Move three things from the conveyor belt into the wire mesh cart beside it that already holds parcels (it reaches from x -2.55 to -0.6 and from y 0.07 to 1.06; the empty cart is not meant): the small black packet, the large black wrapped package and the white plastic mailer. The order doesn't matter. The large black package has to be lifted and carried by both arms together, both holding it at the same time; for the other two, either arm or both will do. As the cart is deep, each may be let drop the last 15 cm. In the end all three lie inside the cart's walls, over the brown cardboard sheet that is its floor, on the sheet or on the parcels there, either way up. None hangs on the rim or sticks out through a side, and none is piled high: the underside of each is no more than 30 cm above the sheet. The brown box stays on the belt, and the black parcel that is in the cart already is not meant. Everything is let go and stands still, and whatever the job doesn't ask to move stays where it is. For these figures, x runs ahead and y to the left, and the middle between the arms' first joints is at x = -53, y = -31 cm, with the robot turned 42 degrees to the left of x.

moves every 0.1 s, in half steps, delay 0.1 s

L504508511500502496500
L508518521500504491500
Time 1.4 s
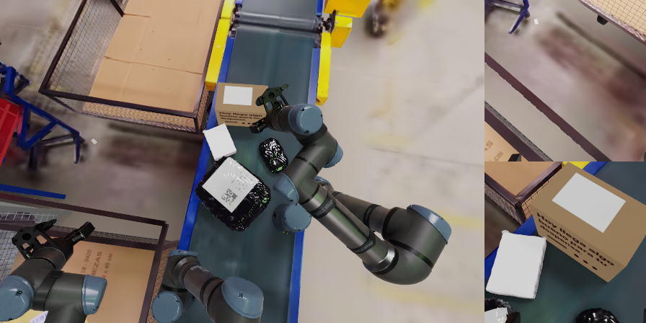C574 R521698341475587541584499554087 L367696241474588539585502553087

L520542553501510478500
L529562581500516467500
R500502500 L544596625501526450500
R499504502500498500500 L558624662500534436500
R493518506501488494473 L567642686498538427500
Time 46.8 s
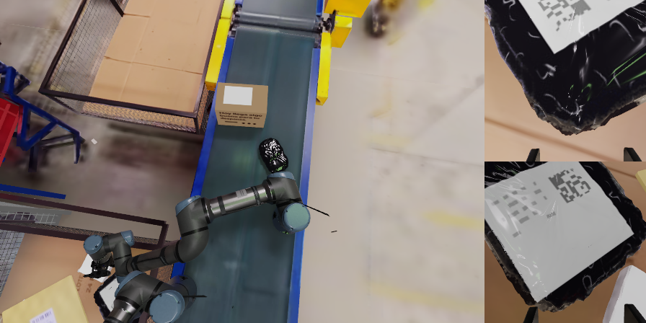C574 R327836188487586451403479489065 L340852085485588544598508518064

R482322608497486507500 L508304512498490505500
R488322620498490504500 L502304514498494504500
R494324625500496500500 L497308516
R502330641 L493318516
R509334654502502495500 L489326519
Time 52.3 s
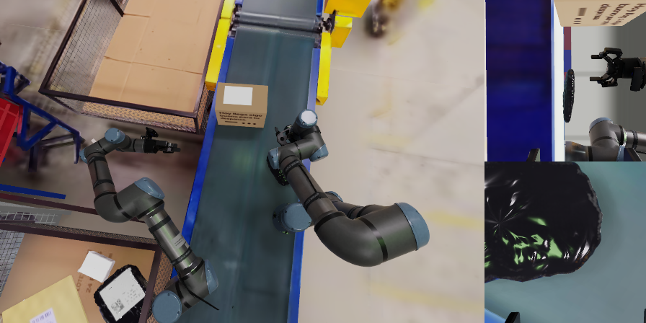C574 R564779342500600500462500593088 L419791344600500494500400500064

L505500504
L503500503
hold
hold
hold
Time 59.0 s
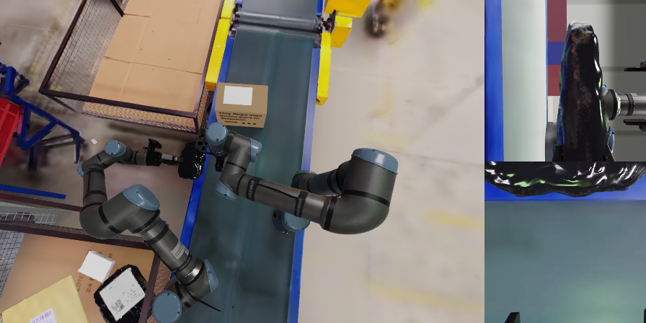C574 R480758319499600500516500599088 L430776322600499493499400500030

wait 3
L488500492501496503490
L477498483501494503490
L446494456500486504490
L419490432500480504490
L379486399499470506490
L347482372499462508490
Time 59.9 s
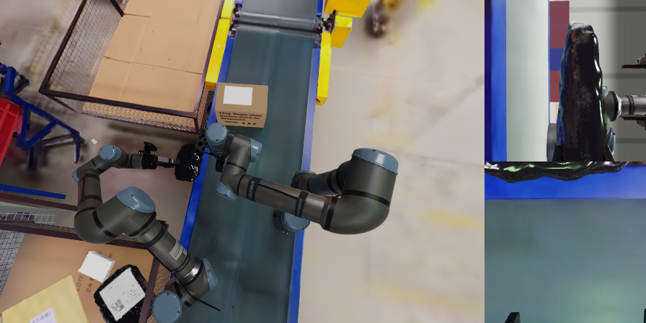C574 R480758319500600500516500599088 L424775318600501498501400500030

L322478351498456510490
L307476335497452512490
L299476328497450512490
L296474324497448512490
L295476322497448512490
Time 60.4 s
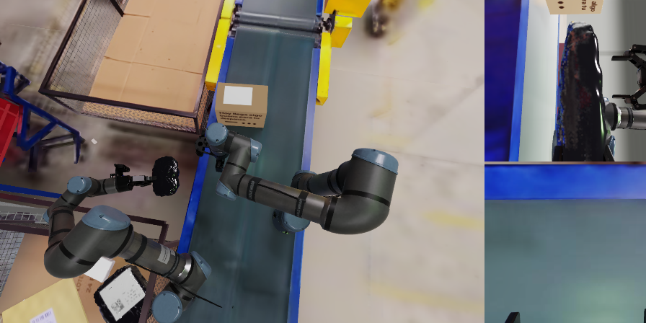C574 R480758319500600500516500599088 L397772296598506520506400502030

L297476318495448511490
L310482308495450511490
L325486300495450511490
L353496282492454512490
L375502268492456512490
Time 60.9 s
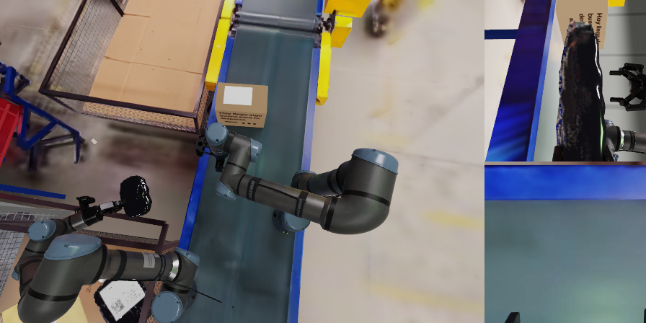C574 R480758319500600500516500599088 L367768268588512545511401506030

L399512252491458511490
L417516243489460510490
L431522236489462510490
L437524232489462510490
L441524229488464512490
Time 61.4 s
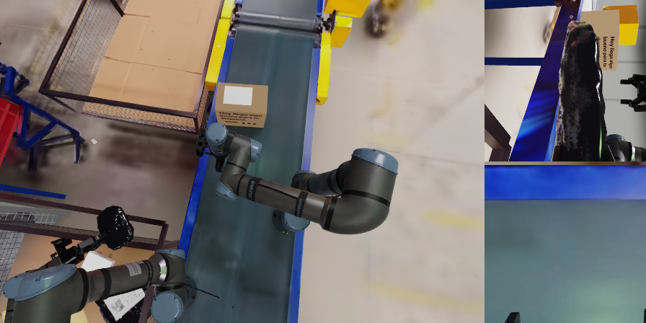C574 R480758319500600500516500599088 L351770231576520562515402514030

L442526230488464512490
L443526228488464512490
L443526228489464510490
L441528223488462512490
L438532219487462509490
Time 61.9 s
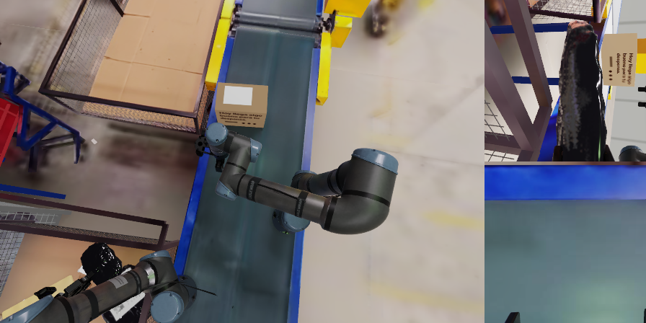C574 R480758319500600500516500599088 L341773191561529574517404523030

L445552242487464509490
L450572266490466508490
L463612316490470508490
L471646355490474507490
L481684401491478505490
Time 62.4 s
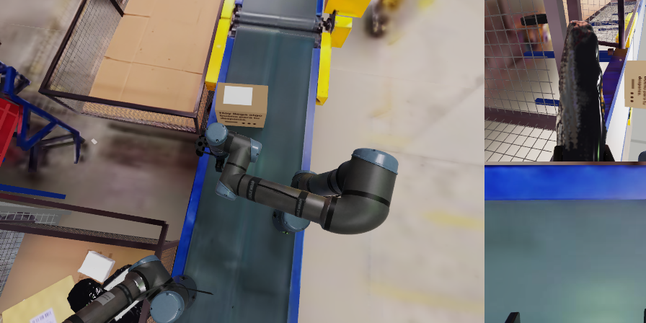C574 R480758319500600500516500599088 L332782154545536582517407532030

L488712435492482503490
L492730459494484504490
L496742474495484502490
L499738482495486502490
L500732485495486502490
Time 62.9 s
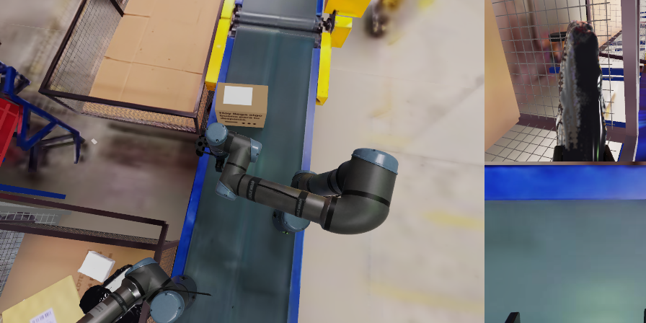C574 R480758319500600500516500599088 L330813143536541584516409538030

L499700487495488502490
L498670486497490503490
L495618478497492501540
L493574473499494502540
L486530454500496500540
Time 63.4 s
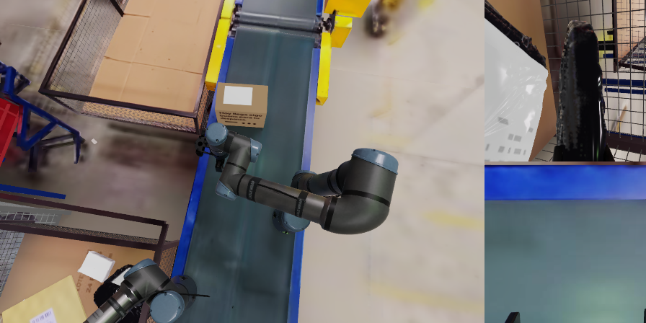C574 R480758319500600500516500599088 L329841141530543585515410541030

L481498441500498500540
L476462428500500500535
L474436418500500500521
L475398420500500500507
L475366425
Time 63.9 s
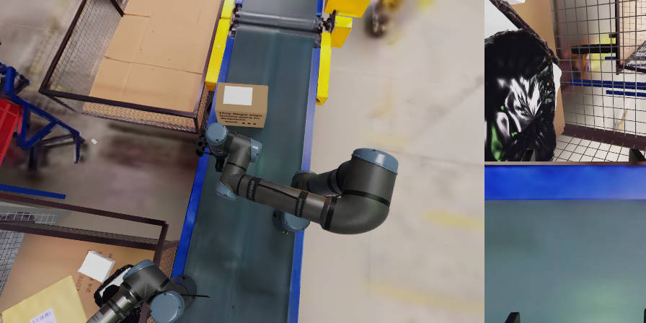C574 R480758319500600500516500599088 L326840132529544585514410541070

L481350441
L487344457
L493366473
L495392482
L498428490
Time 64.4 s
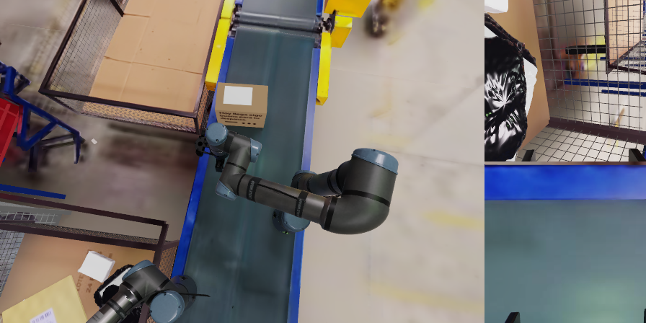C574 R480758319500600500516500599088 L323819123529544585514410541070

L500456496
L501476498
L501488498
L500496500
hold
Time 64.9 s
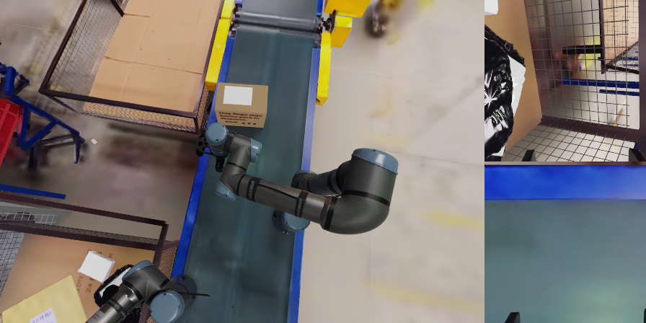C574 R480758319500600500516500599088 L323812122529544585514410541070

hold
hold
hold
hold
hold
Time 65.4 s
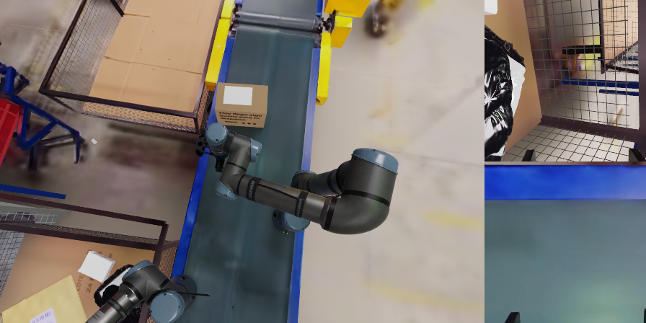C574 R480758319500600500516500599088 L323812122529544585514410541070

hold
hold
hold
hold
hold
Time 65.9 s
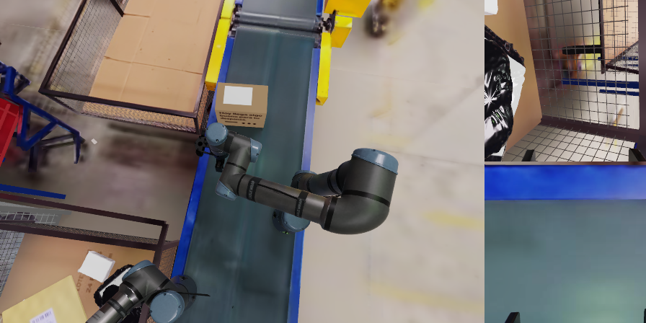C574 R480758319500600500516500599088 L323812122529544585514410541070

hold
hold
hold
hold
hold
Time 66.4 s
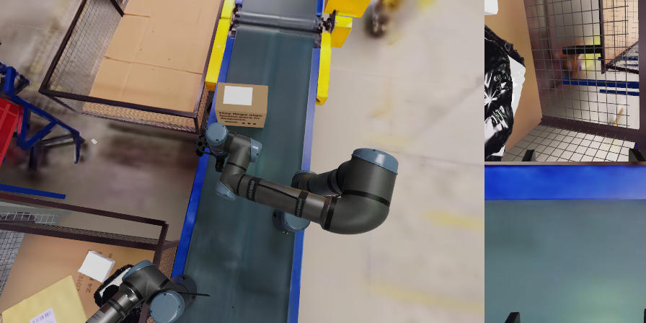C574 R480758319500600500516500599088 L323812122529544585514410541070

done
